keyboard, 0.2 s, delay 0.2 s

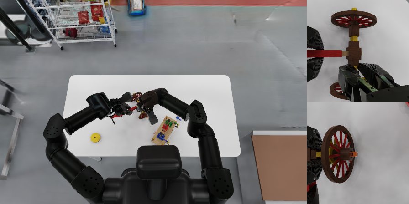R -90 1289 471, -17 96 21, -88 -5 -48, 18. L -168 1289 460, 38 90 22, 49 1 -87, 14. Camera 1346, -1 93 37, 100 1 0

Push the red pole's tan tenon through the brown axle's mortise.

R> x18 L> d1 w1 x14
